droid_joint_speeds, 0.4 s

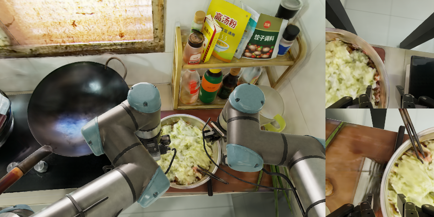R joints 80 -102 129 -118 -90 -18, 380 -238 149, 1 0 -100, -14 99 0, 44. L joints 35 -88 113 -109 -97 -62, 337 8 163, -17 3 -99, -14 99 5, 44. Camera 134 -28 911, 45 -2 -90, -5 -100 0

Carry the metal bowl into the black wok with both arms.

[0.00, 0.05, 0.06, -0.11, 0.00, 0.00, 0.50, 0.04, 0.08, 0.06, -0.13, -0.03, 0.03, 0.50]
